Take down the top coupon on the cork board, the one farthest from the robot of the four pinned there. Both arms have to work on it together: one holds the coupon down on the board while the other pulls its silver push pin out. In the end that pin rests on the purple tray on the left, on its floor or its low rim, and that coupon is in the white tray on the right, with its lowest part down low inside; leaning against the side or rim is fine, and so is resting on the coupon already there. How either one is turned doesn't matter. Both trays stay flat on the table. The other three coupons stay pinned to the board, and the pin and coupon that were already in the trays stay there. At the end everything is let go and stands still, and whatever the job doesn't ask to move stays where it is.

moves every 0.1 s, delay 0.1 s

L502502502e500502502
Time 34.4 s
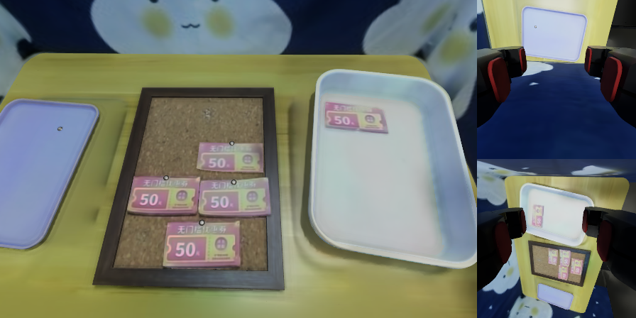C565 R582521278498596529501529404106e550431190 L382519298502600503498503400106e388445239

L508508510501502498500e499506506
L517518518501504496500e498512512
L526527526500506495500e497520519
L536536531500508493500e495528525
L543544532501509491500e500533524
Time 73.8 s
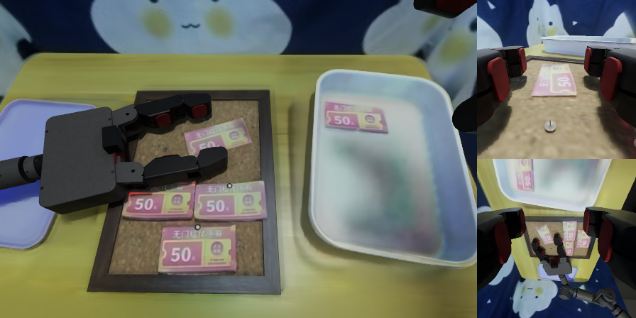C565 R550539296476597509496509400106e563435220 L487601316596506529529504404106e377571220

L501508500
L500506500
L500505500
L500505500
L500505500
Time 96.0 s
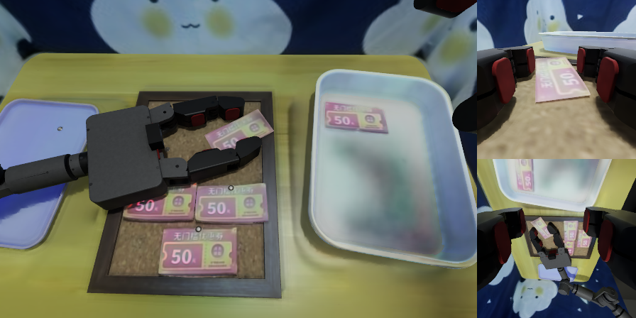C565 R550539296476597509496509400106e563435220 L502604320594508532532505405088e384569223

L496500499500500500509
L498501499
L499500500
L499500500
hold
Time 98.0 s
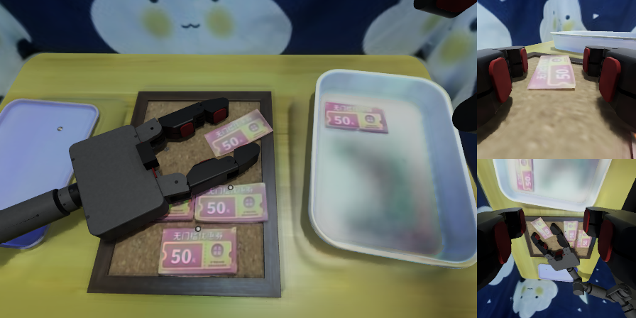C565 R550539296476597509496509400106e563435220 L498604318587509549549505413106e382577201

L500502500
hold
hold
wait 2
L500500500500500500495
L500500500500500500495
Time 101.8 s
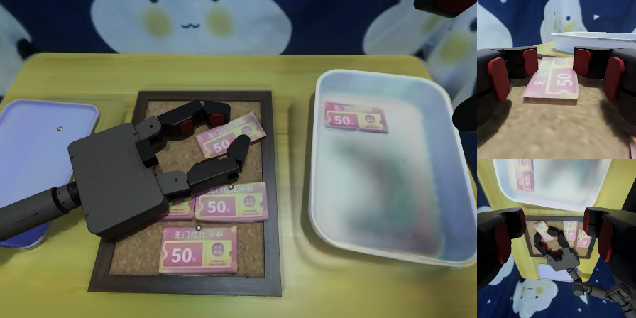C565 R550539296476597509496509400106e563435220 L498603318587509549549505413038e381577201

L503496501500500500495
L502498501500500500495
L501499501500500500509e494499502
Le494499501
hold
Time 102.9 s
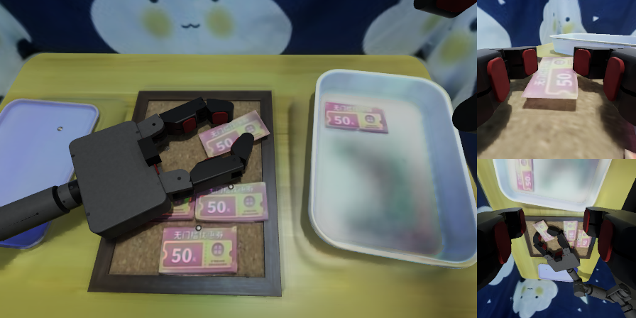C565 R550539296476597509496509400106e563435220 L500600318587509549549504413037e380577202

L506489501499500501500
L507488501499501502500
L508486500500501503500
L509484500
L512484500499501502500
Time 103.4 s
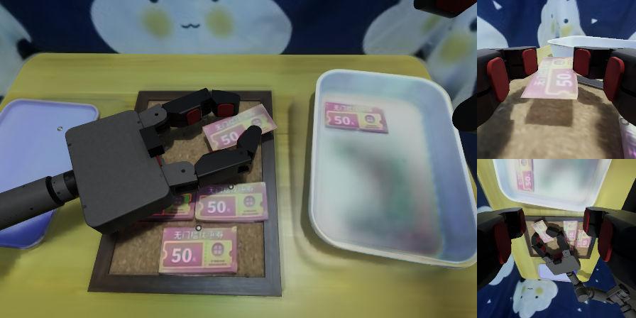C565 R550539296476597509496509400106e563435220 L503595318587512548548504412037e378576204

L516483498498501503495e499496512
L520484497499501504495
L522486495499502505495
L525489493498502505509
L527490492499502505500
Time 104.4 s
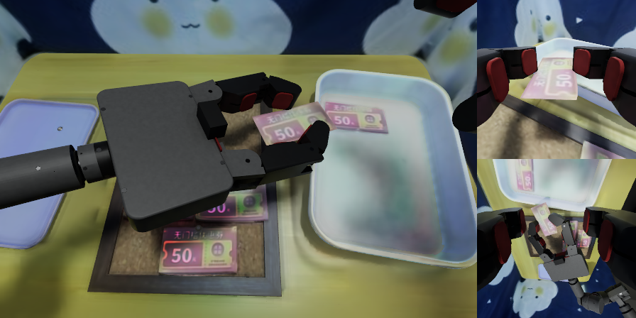C565 R550539296476597509496509400106e563435220 L528583311587528541541505409037e392572214

L527499489499502505500
L527499490498502504500
L528500489498502504500e510486521
L527501489498502504500e506484523
L526502490498502505500
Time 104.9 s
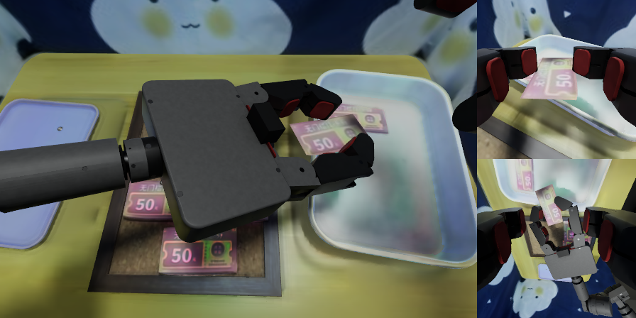C565 R550539296476597509496509400106e563435220 L543583305586536537538505407036e401566221

L526505490498502505500
L526507490499502504500
L524512490499501503500e507486514
L520518492499501502500e502488515
L514521494
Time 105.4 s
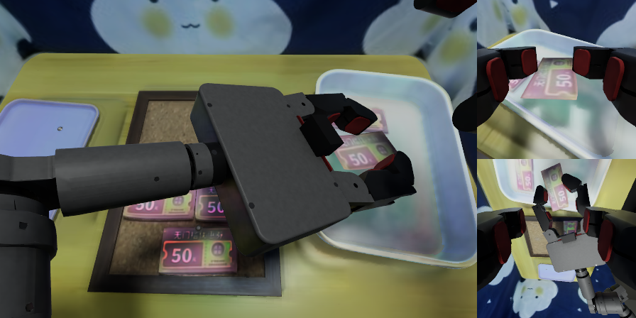C565 R550539296476597509496509400106e563435220 L556587300584544533535505406036e408559227

L508522497
L505518498
L503516498500500500495e494496508
L502512499500500501495e492493513
L502510499500500500495
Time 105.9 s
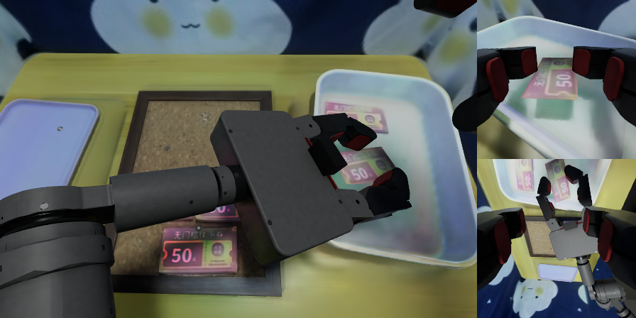C565 R550539296476597509496509400106e563435220 L559598298583545533534505406036e408558228

L501504501500500500509
hold
hold
hold
hold
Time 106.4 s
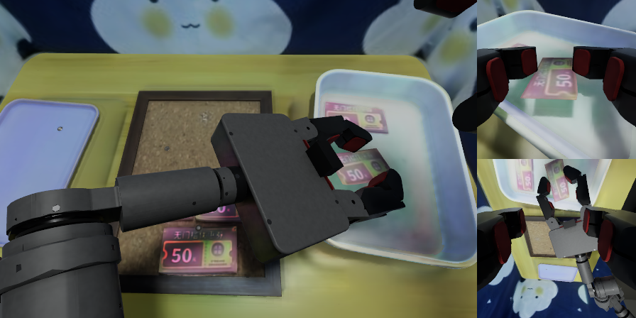C565 R550539296476597509496509400106e563435220 L559600299583545533534505406036e407557230

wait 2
L500502500
L500504499
L500504500500500500540
L500503500500500500540e494495509
L500501500500500500540e493495509
L499500501500500500540
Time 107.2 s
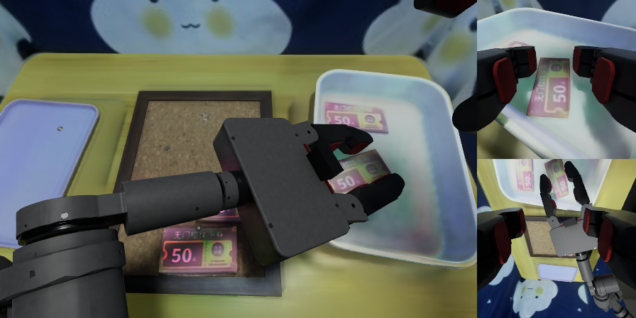C565 R550539296476597509496509400106e563435220 L559602298583545533534505406086e406557231

L500499500500500500522
hold
hold
Le496497505
Le497497505
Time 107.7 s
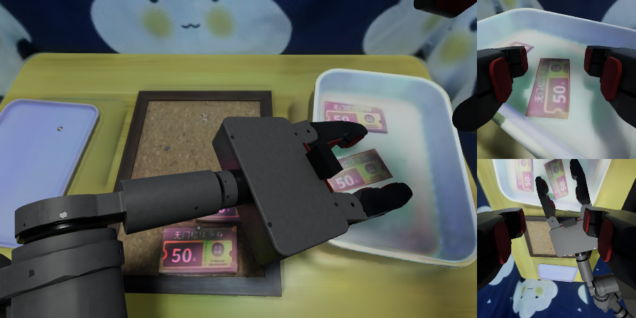C565 R550539296476597509496509400106e563435220 L559601299583545533534505406106e406556232

hold
hold
hold
hold
hold
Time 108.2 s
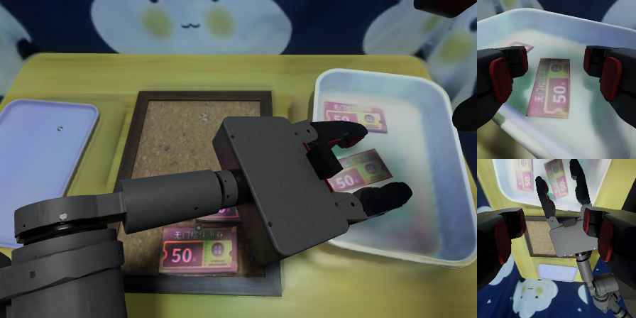C565 R550539296476597509496509400106e563435220 L559601299583545533534505406106e405556233

hold
hold
L499493500
L498485500500499499500
L497476501501498498500
L496470501e492497507
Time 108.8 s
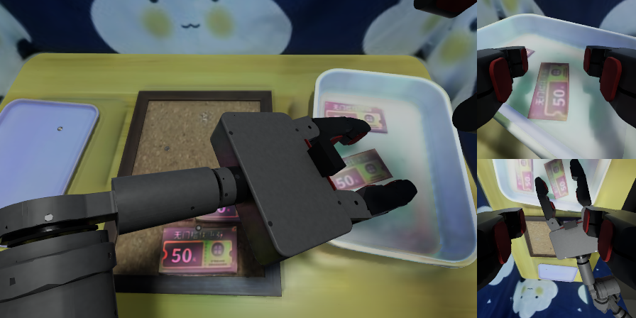C565 R550539296476597509496509400106e563435220 L559596299583544534535505406106e404556233

L485465503501494497500e488506499
L474464505502490496500
L460472509504485496500
L448486511505481496500
L443497511504479496500
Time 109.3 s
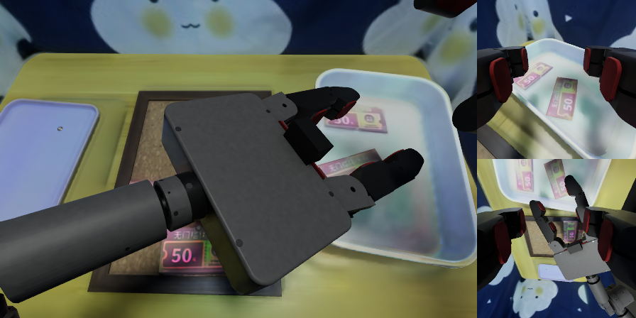C565 R550539296476597509496509400106e563435220 L546579302578536550552506415106e399564224

L443503510503479496500
L443506508503481497500e491519447
L443509507503482498500e489512455
L444512506502483499460
L445513504502484499460
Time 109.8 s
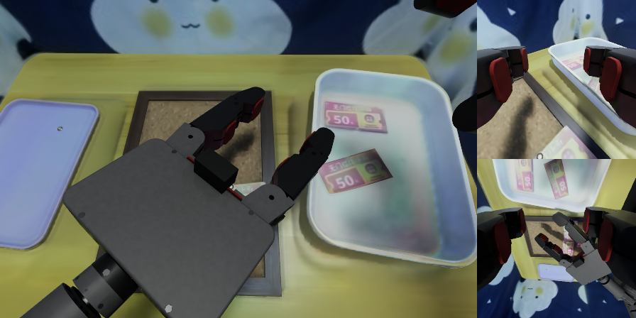C565 R550539296476597509496509400106e563435220 L515582307557529577579507439085e394576195

L446515503501485499460
L447515502501486499460
L446517503501486500496
L446518503501486500494
L448517502501486500500
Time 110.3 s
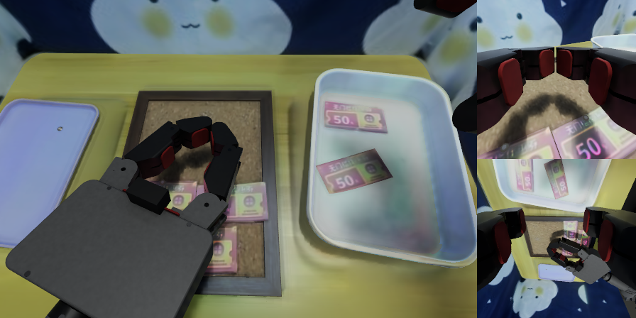C565 R550539296476597509496509400106e563435220 L487589309534526590593505463002e389577179

L450517502501487500505
L459513502501490500505e491500498
L466511501501491500500e492500501
L474508501500493500500
L481506501500496501500
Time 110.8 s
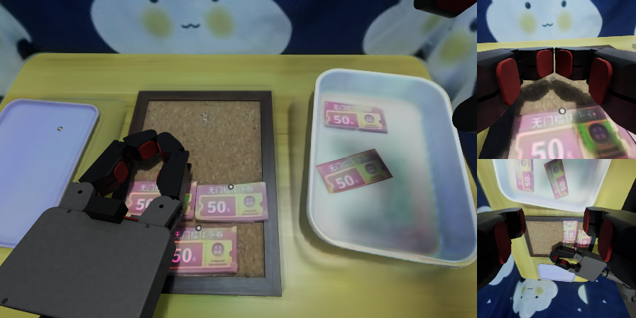C565 R550539296476597509496509400106e563435220 L462598310514526596599506484002e385577174

L491503501
L498501500
hold
hold
L503504500500499499500
L506508501
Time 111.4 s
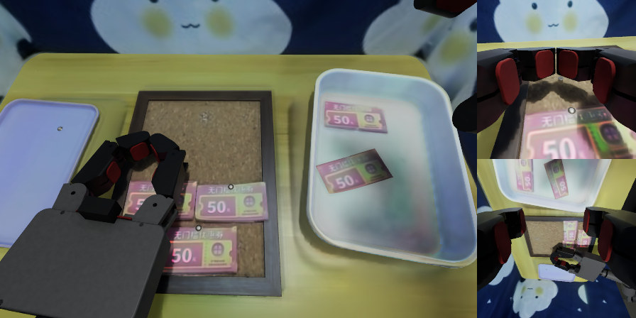C565 R550539296476597509496509400106e563435220 L461599310512525596599506486002e385577174

L505509500
L503509499
L501509499
L501507500
L500504500
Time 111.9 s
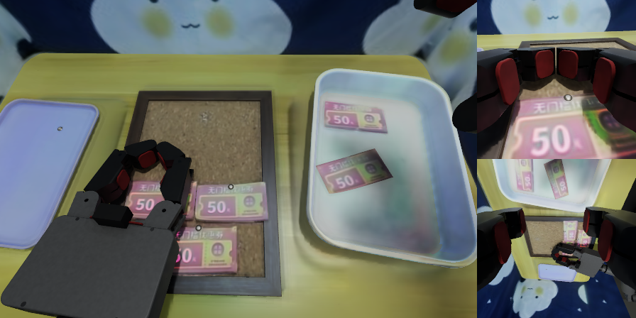C565 R550539296476597509496509400106e563435220 L462605309512526596599505487002e386577175

L500503500e496501506
L500502500e496501506
hold
hold
hold
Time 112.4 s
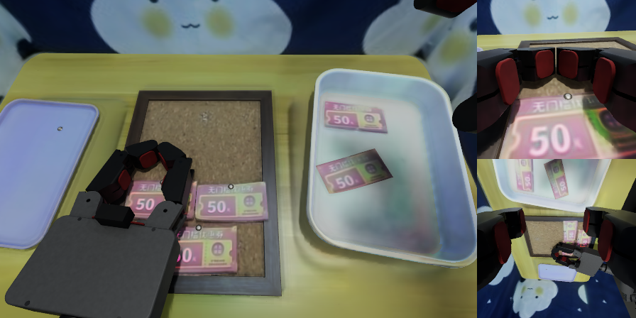C565 R550539296476597509496509400106e563435220 L462605309512525596599505487002e385578177

L501501503
L501501505
L501501507
L502500509
L503500510
L505500509
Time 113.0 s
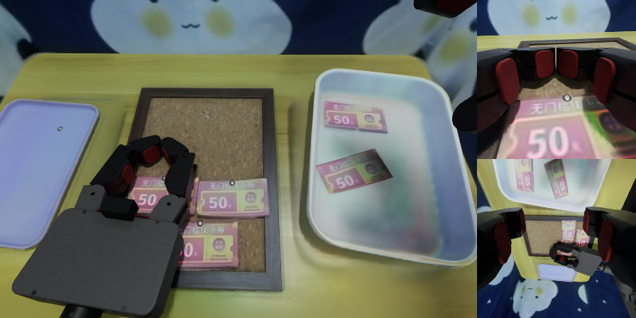C565 R550539296476597509496509400106e563435220 L463605312512525596599505486002e386578179

L504500506
L504500504
L502500502e498500507
Le497500506
hold
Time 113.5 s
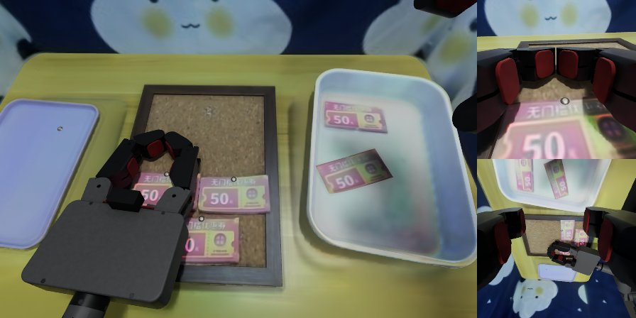C565 R550539296476597509496509400106e563435220 L465605315512525596599505486002e388578182

hold
hold
L500499500
L500498500
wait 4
L500499500
L500498501
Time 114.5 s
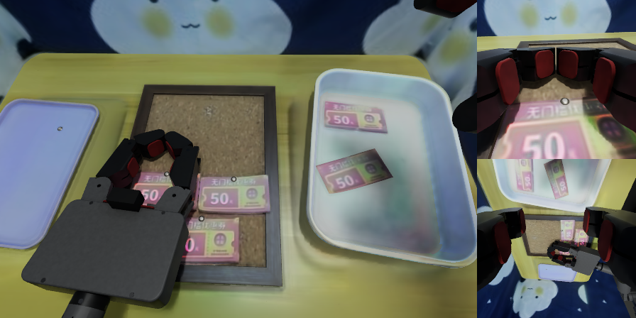C565 R550539296476597509496509400106e563435220 L465605315512525596599505486002e388578182

hold
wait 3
L500500501
L500500503
L502500505
L503500506
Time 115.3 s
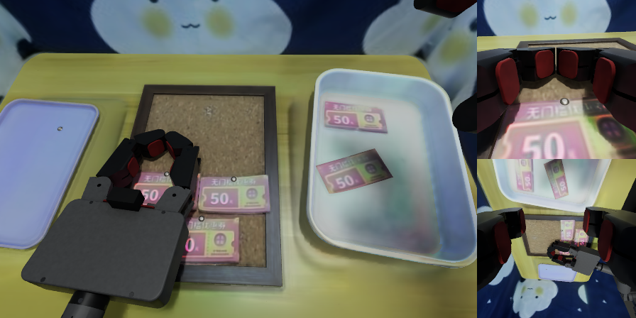C565 R550539296476597509496509400106e563435220 L465605315512526596599506486002e388578183

L503500505
L504500505
L504500504e500500510
L502500503e498500510
L500499502
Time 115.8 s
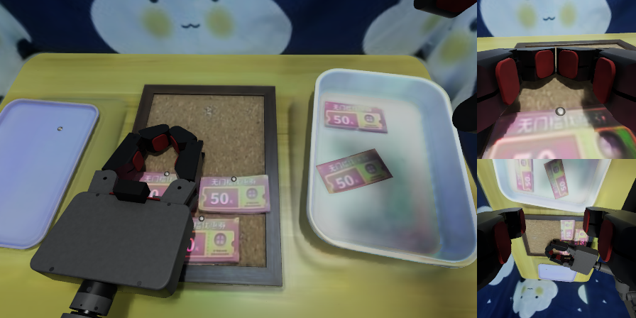C565 R550539296476597509496509400106e563435220 L466605318512526596599505486002e389578186

hold
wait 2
L501500502
L503500504
L505500506
L506500507
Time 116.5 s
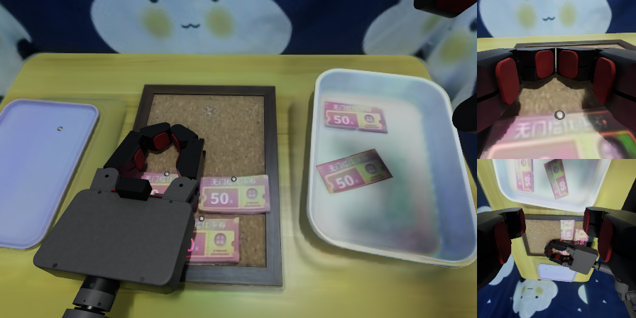C565 R550539296476597509496509400106e563435220 L468605320512526596599506486002e390577188

L507500507
L507500507e503498513
L507500507e502498514
L506500508
L505500506
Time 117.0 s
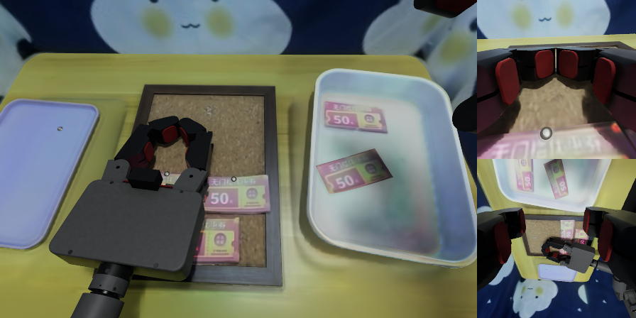C565 R550539296476597509496509400106e563435220 L471605323512525596599506486002e393577193

L504500505
L502498498
L499496492
L498494492503500499540e492501502
L500492493505500499540e492500505
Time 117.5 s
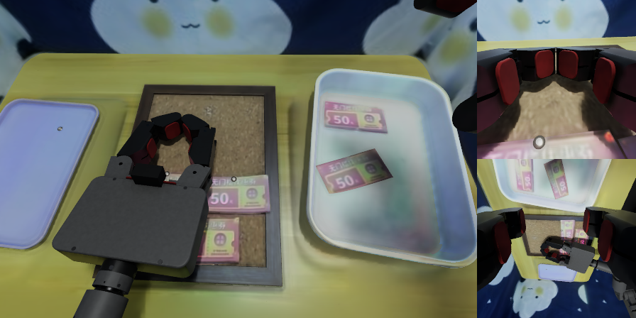C565 R550539296476597509496509400106e563435220 L472603323512524596599505486019e394576194

L500495497506500499540
L499499501506500499540
L500499503506501500540
L500500503506500500526
L500500502505500499507
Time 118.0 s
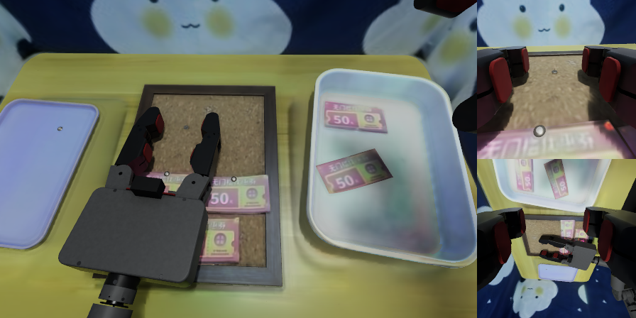C565 R550539296476597509496509400106e563435220 L471603322512515598599505487103e392576196

L500499501505500499500
L500499501504500500500
L500499501
hold
Le499499505
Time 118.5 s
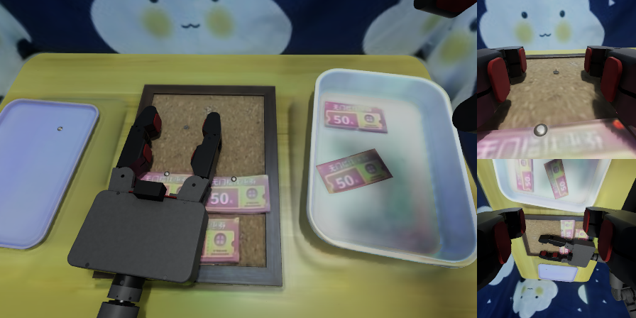C565 R550539296476597509496509400106e563435220 L471603323512508599599505487106e392576197

Le499499505
hold
hold
hold
L499500502501499500500
L498501504502497500500
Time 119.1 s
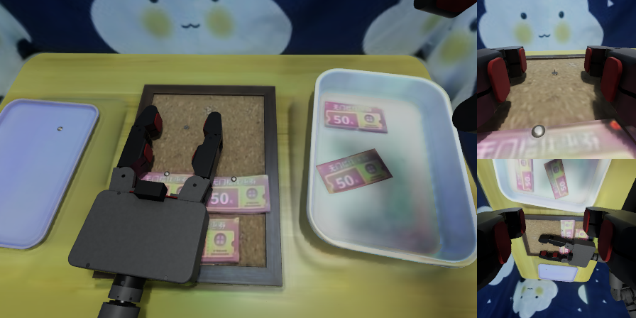C565 R550539296476597509496509400106e563435220 L471602323512508599599505487106e393576198

L499502502502496500500
L501502500
L501502500
L500502500
L500503500
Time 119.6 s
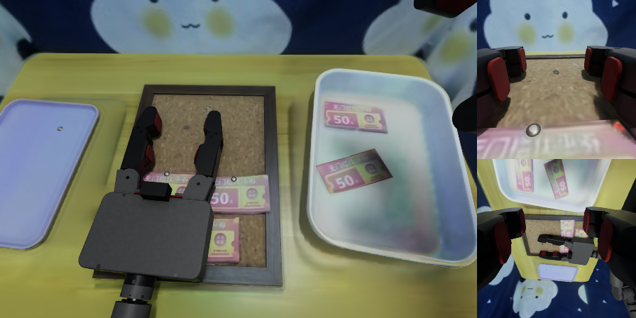C565 R550539296476597509496509400106e563435220 L471603323509506599599506491106e398575199

L500504500
L500502500e502498506
Le501498506
hold
hold
